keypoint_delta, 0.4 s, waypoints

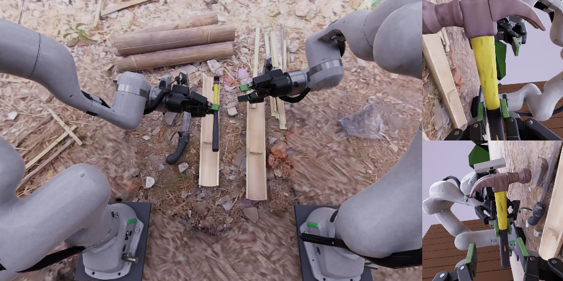R 95 671 461, -97 -1 -23, -1 100 0, 60. L 2 690 410, 98 6 -19, 6 -100 0, 25. Camera 858, -2 92 39, 100 2 0

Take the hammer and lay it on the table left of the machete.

R530504507499506498500497498 L447471499491588500484536500
